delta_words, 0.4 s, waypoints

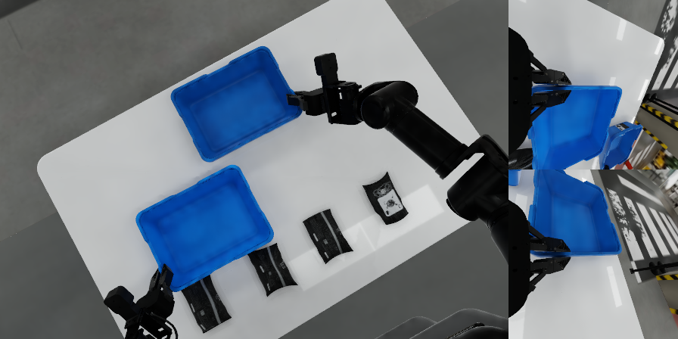R 106 1109 381, -52 78 35, 83 36 43, 12. L -245 1109 -107, 0 78 63, 82 -36 45, 12. Camera 1167, 0 99 15, 100 0 0

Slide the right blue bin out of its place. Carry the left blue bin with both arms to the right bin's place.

R left 1 up 4 away 1 tipaway 0 open 48 L away 1 ccw 1 close 12
